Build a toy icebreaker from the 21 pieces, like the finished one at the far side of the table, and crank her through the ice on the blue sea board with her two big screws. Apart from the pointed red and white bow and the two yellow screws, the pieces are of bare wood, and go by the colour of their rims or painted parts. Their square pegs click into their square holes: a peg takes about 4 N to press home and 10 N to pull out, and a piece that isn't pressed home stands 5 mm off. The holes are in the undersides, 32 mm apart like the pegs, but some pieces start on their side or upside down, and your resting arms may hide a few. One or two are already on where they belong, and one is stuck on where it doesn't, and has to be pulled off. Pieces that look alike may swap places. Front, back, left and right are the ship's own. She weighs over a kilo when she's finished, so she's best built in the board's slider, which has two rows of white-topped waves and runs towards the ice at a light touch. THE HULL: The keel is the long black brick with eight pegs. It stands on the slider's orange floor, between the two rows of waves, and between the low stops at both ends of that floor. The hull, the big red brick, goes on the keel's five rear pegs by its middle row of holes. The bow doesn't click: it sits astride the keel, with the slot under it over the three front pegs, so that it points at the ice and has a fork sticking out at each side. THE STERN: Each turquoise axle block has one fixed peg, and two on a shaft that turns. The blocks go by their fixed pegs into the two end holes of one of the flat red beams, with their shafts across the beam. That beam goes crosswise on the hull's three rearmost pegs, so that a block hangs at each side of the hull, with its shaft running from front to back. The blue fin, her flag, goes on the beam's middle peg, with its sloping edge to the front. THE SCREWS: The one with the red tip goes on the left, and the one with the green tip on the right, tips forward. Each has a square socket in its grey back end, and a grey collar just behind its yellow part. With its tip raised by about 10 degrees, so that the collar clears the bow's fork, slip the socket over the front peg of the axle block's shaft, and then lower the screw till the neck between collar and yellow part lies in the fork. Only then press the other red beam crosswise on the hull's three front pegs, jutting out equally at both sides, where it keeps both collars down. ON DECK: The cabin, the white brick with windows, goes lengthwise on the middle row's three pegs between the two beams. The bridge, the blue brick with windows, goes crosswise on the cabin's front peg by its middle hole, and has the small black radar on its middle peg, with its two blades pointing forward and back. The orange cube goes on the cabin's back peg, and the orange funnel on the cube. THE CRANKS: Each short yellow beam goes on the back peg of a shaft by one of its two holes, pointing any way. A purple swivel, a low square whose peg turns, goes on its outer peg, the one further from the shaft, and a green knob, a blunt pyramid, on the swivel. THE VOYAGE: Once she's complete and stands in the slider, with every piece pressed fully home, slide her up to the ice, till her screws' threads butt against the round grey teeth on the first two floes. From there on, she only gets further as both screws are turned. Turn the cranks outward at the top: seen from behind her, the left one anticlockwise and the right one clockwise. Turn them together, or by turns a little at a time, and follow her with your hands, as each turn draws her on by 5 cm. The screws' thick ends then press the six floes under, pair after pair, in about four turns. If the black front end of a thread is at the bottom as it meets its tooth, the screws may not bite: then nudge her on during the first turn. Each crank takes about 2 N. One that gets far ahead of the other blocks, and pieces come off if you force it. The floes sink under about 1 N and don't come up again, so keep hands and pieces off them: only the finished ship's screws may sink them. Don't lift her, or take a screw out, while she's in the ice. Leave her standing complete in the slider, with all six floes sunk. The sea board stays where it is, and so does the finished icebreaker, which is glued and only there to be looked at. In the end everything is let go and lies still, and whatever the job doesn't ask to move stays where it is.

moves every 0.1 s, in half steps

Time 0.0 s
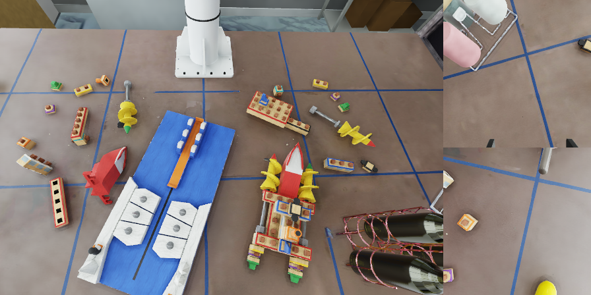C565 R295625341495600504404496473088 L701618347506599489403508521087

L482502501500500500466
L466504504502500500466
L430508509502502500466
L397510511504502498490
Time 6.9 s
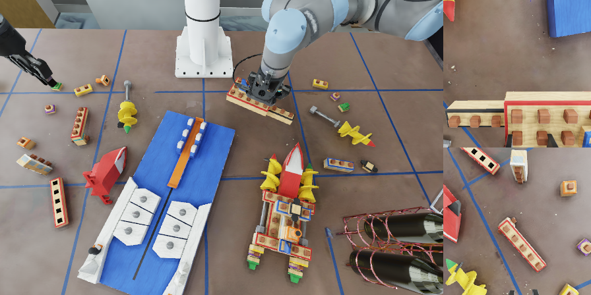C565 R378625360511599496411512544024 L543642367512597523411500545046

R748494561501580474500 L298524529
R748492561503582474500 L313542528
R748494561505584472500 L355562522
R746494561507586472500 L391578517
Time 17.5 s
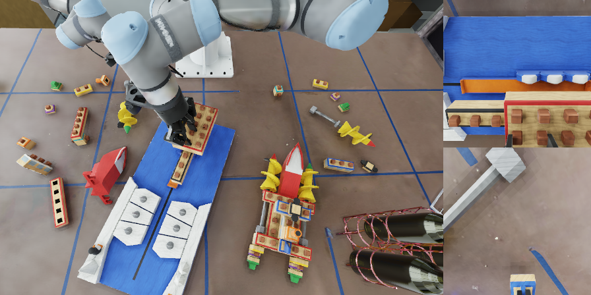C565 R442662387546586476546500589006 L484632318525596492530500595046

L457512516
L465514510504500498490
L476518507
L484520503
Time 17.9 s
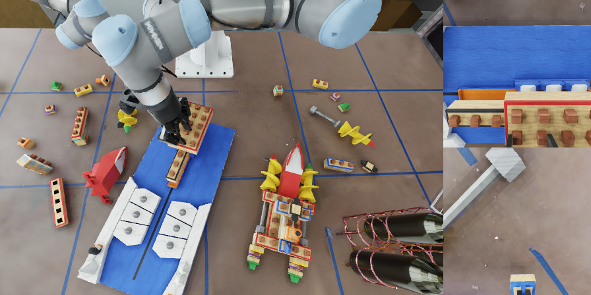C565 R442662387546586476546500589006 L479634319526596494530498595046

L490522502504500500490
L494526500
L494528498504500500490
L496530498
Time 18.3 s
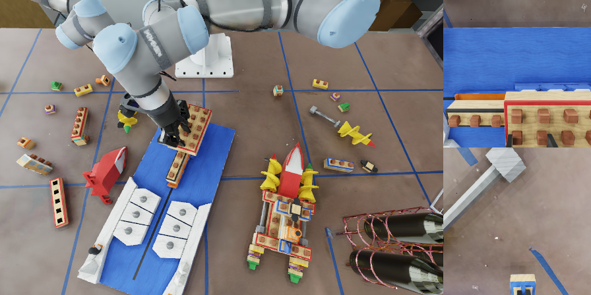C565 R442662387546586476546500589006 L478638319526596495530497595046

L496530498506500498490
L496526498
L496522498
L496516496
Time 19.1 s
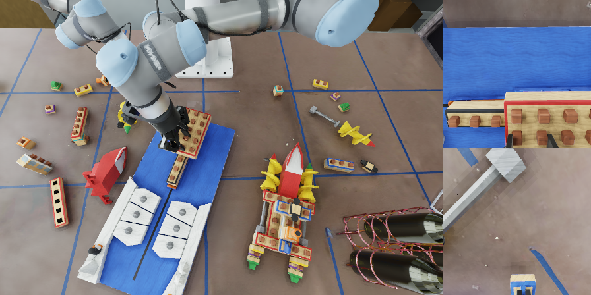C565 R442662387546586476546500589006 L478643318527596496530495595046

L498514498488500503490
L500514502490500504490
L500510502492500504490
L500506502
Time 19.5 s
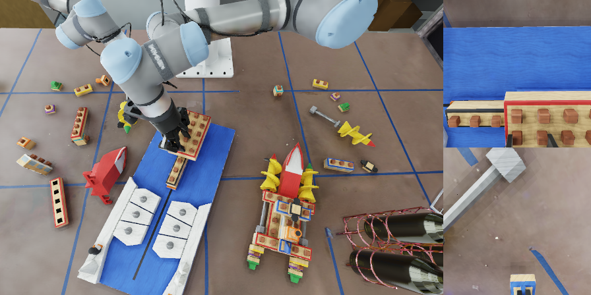C565 R442662387546586476546500589006 L478644318525596492530500595046

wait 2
L500502502
L500502502
L500502504
L500502504
L500502504
L500502504
L500502502
L500502502
R500508500 L500502502
R500516502 L500502502
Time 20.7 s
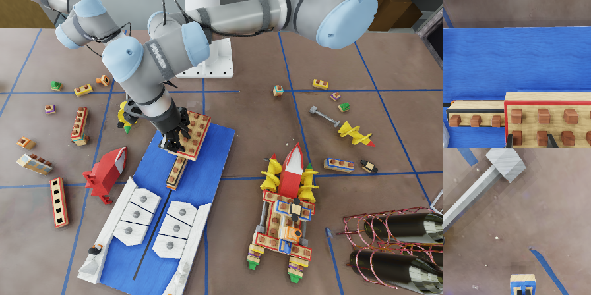C565 R442662387546586476546500589006 L478644318525597491530501595046

R500526502 L500502502
R500532502 L500502502
R502532502 L500502502
R502528502 L500502502
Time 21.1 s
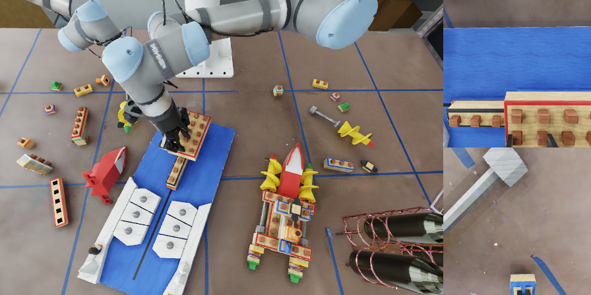C565 R442665387546586476546500589006 L478644318525597491530501595046

R502520502 L502502502
R502514502 L502502502
R502508502 L502502502
R502504502 L500502502
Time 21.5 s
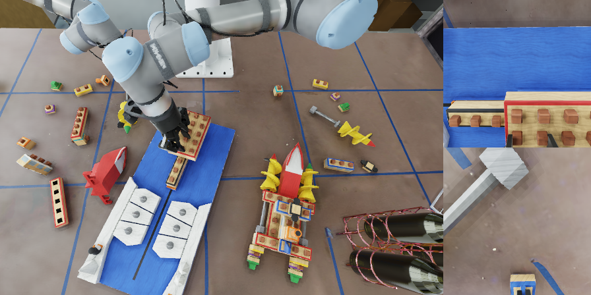C565 R442667387546586476546500589006 L478644318525597491530501595046

L500502502
L500502504
L502502502
L502502502
L502502502
L500502502
L502502502
L500502502
L500502502
R500500500500502500521 L502502502502500500526
R500500500500502500521 L500502502502500500526
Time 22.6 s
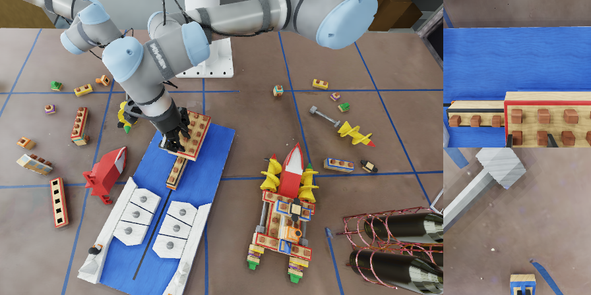C565 R442667388546586476546500589006 L478644318525597491530501595046

R492484506500502500521 L496486504502498500526
R484468509500500500521 L492468506502498500526
R469430513500498500514 L490432510497486512525
R457398514498498502500 L485400511493472524509
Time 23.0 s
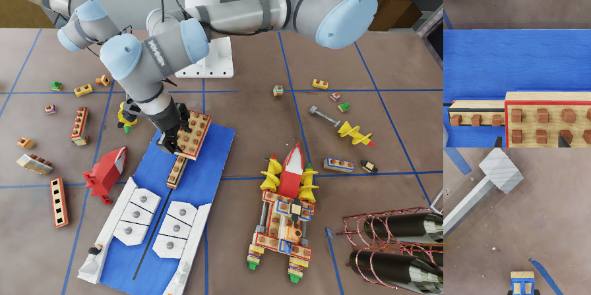C565 R440664389545586476547500588027 L477641319524597492529501596071

R451366482492492510500 L489384520490450542500
R446340450487486517500 L499384528491434556500
R444340399483480525500 L504396540495420566500
R442344359479476529500 L508406546499412574500
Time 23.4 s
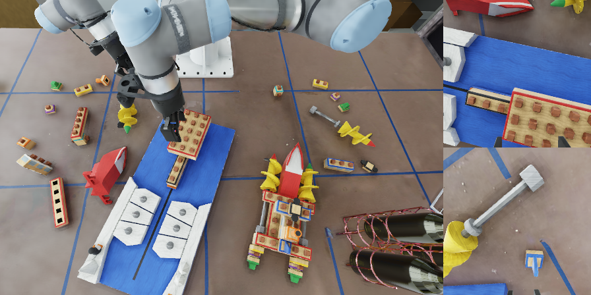C565 R435647384541587474542507591028 L476628322505600492503508600071

R442362325478472533500 L514422553506406578500
R441378305478472535500 L517434557514404581500
R443396289478470535500 L519444559522406581500
R446408279478470537500 L523452561530408581500
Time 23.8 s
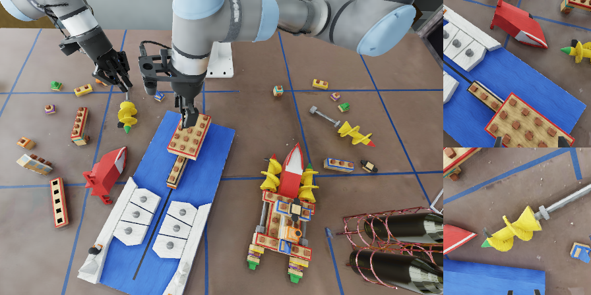C565 R428633361531590470529521593028 L477621328475596492463498593071

R448424271480468537500 L525458565538410580500
R448436267482468539500 L527464567546414580500
R449450263482468539500 L529468571555418579500
R451458262484468541500 L531470573559422579500
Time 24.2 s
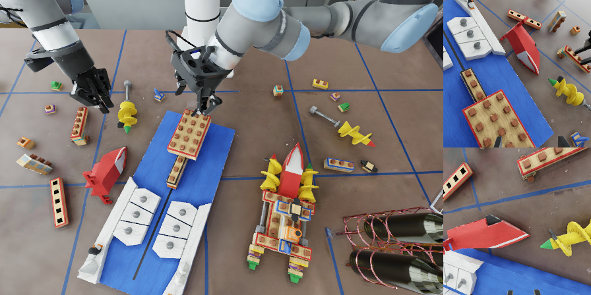C565 R422625334521592466512532594028 L480617336447584493438466571071

R454474270486470539500 L533470576567428579500
R458486280486470539500 L534470580571432579500
R466510314488474536500 L532470582573440575500
R475530345491476532500 L534474582573448569500
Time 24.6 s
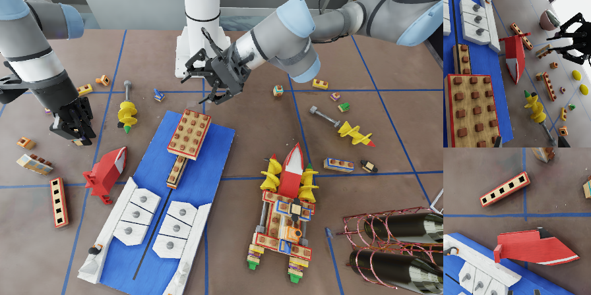C565 R417624308510592463495538593028 L483614345423564494439430537071

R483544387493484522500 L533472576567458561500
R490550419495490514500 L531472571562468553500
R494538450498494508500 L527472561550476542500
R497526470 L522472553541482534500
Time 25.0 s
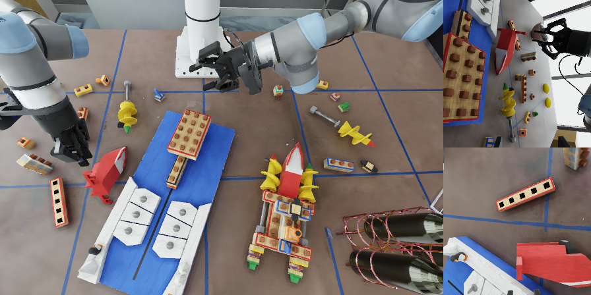C565 R415630297505592462487539591028 L486610354411546496454412508071

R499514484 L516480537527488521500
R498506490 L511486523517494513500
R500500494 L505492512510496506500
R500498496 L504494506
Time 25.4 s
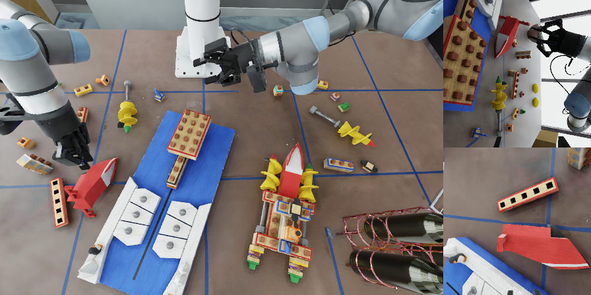C565 R415631296505592462486539591028 L488609357408540496460408499071

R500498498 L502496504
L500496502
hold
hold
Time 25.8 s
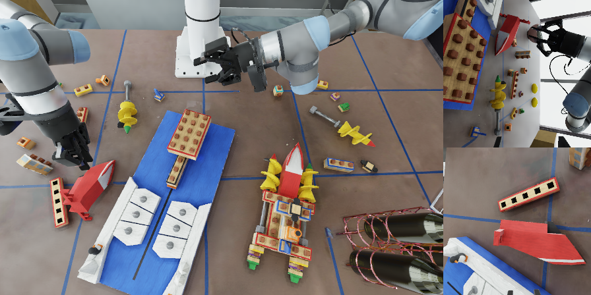C565 R415631296505592461486539591028 L488608358408539496461408498071

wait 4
R485498487
R471498477500504500500
R448494456500508500500
R427492439502514500500
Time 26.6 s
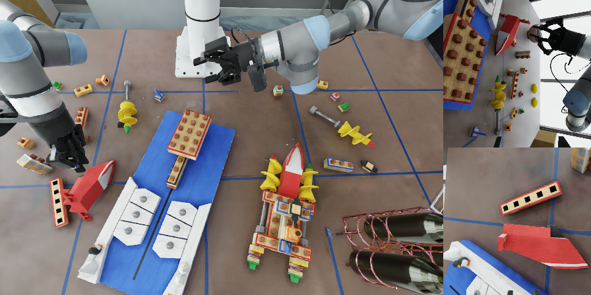C565 R413631294505592461487539591028 L488608358408540496460408498071

R417504426502518498500
R413516420502520498500
R435540425502516498500
R455562436500512498500
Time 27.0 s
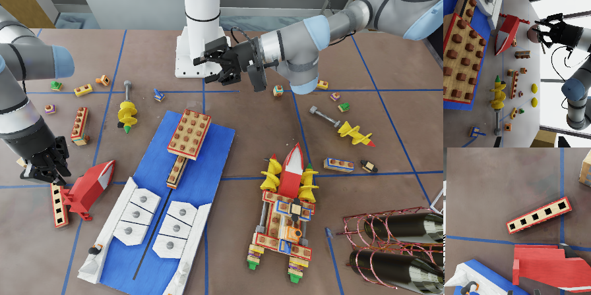C565 R403632284502592462494538592028 L488608358408540496461408498071

R474572449500508500500
R488574457
R495564468
R501556476
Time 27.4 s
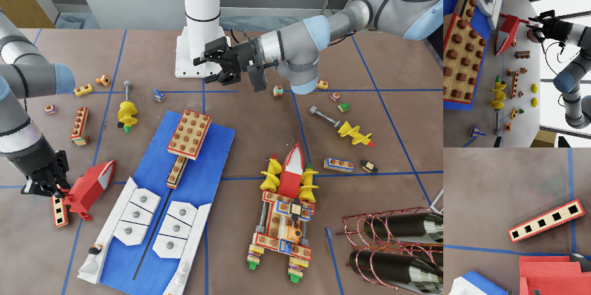C565 R400640278501592461497539592028 L488608358408540496461408498071

R503540486
R502526492
R504516496
R504508498
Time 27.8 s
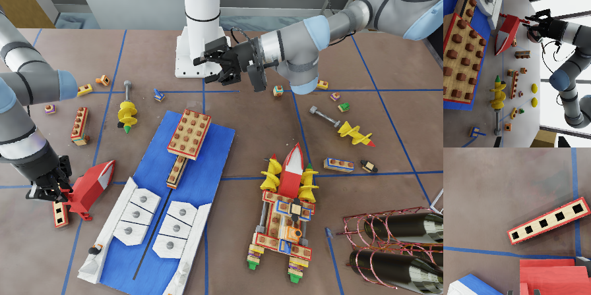C565 R400644277501592461497539592028 L488608358408540496461408498071

R504506500
R504504500
hold
hold
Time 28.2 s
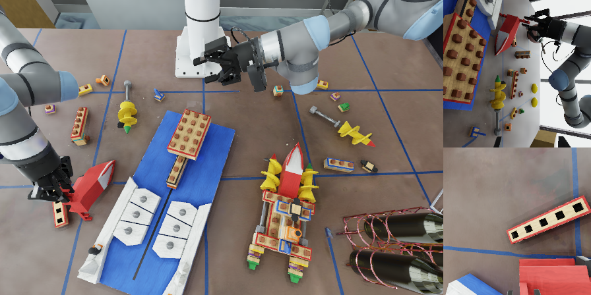C565 R400645277501592462497538592028 L488608358408540496461408498071

hold
hold
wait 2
R498498500500500500472 L486504499
R498498500500500500472 L470508499
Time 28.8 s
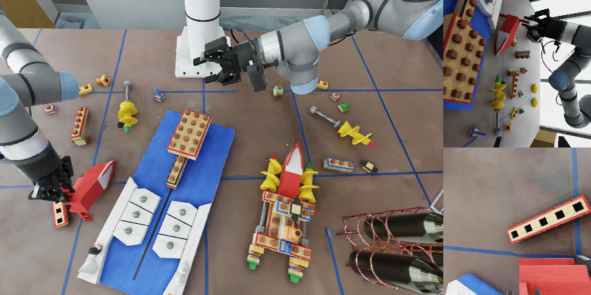C565 R401645277501592462497538592028 L488608357408540496461408498071

R498498500500500500472 L450520498
L434530499
R498498500500500500483 L434532499
R498498500500500500489 L440530499
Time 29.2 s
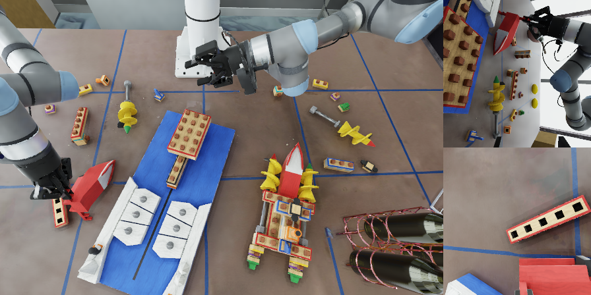C565 R401645277501592462497538592011 L481611357408540496461408498071

R500500500500500500489 L456520500
R500500500500500500489 L472514501
R500484500 L484506501
R500468500 L490504502
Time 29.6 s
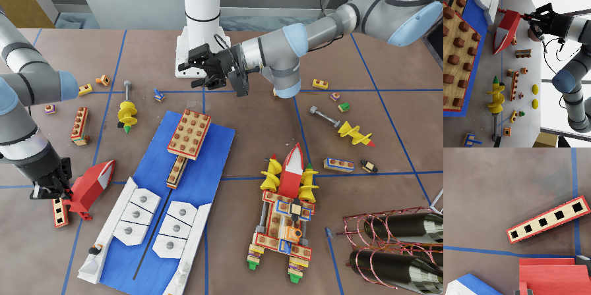C565 R401644277501592462497538592011 L477613357408540496460408498071

R500434500 L494502502
R502406500502498498490
R513374513506494494490
R527348523510490492490
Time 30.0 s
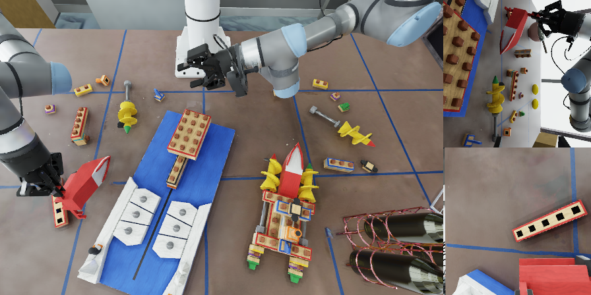C565 R400636277501593462497538593011 L477613357408540496461408498071

R558344549515486487490
R581348570519482483490
R606372593523478481490
R625394610525476479490
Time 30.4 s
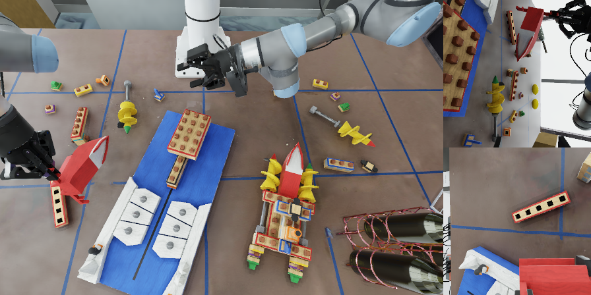C565 R409616285510595470492531595011 L476613357408540496461408498071

R639420622525476477490
R648440631525476477490
R654458637525476475490
R658472641525476477490
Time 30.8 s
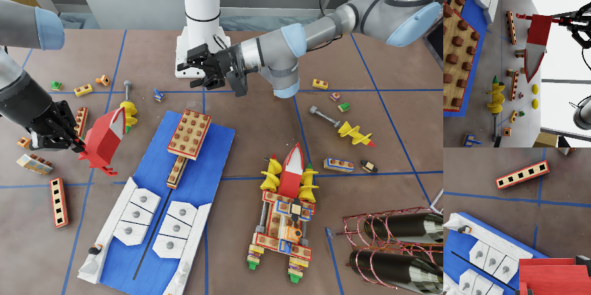C565 R426608300522596482485522596011 L476613357408540496461408498071

R660482643523476477490
R660488643521478477490
R652490637519480479490
R646492631517482481490
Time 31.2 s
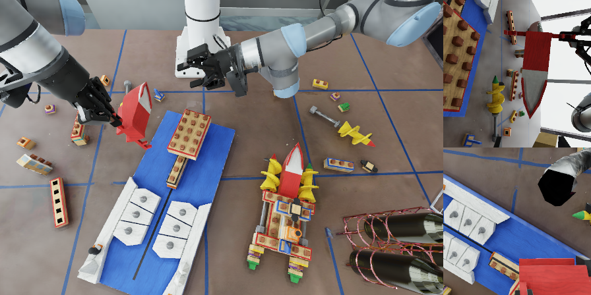C565 R444606316532595493478515596011 L476613357408540496461408498071

R629492616515484485490
R614492601511488488490
R592492582508490490490
R573492565506494494490
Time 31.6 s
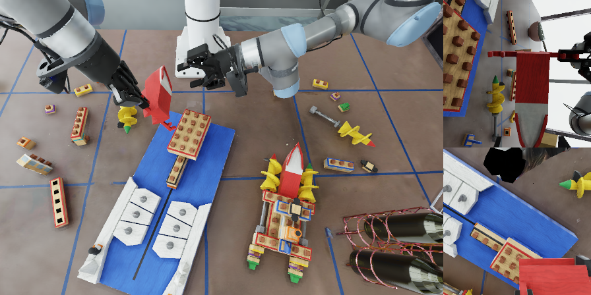C565 R458605328537593499473511596011 L476613357408540496460408498071

R550494544504496496490
R533496527
R519498517
R512500511
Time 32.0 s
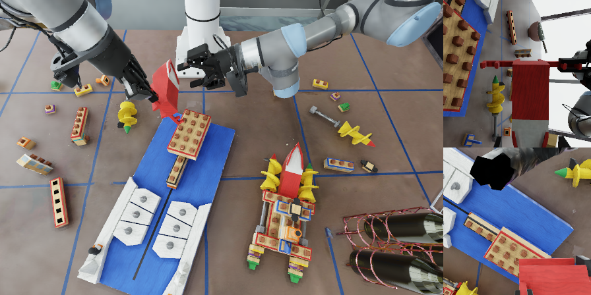C565 R462605332538593501472511596011 L476613357408540496460408498071

R508500506
R506500504
R504500504
hold
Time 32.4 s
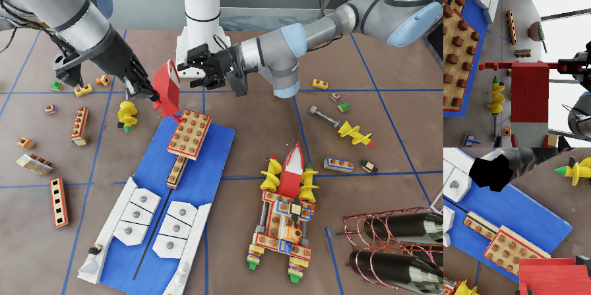C565 R463605333538592501472510596011 L476613357408540496461408498071

hold
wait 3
L488502493
L477506485
L457514478
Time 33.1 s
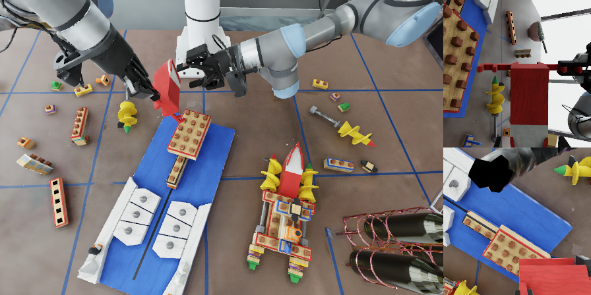C565 R463605333538592501472510595011 L475613357408540496461408498071

L441522471498502498500
L437526477
L435530483
L444526489
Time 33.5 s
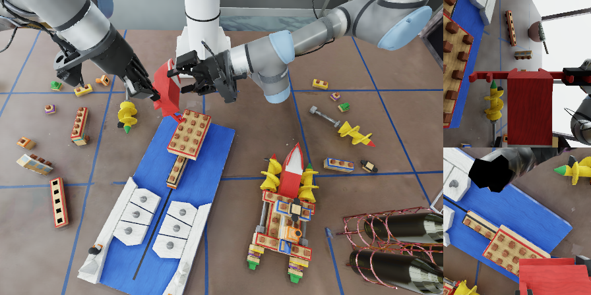C565 R463605333538592501472510595011 L469616353409540496460408499071

L452524496
L466516498
L478510501
L486506501
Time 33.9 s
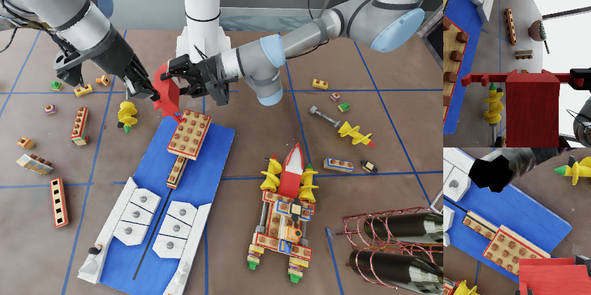C565 R463605333538592501472510595011 L464618353409540496460409499071

L492504502
L494502502
L496502502
L498502502
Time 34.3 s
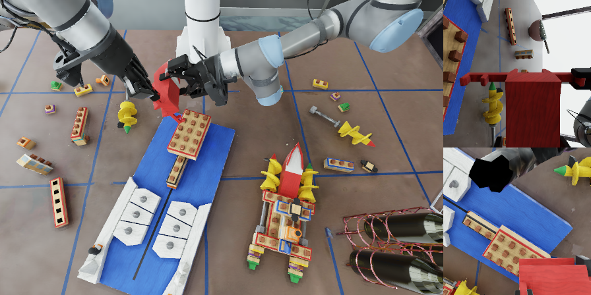C565 R463605333538592501472510596011 L464618353409540496460409499071

hold
hold
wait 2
L500498500500500500460
L500496500500500500460
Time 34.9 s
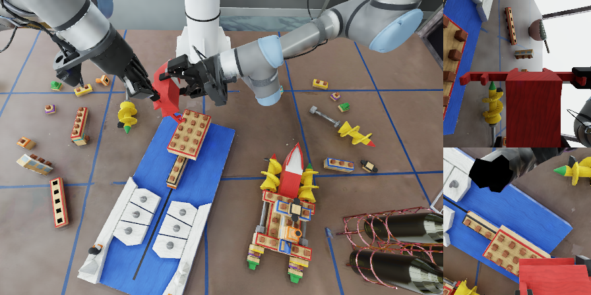C565 R463605333538592501472510596011 L463618353409540496460408499071

L500496500500500500460
hold
L500496500500500500460
L500498500500500500460
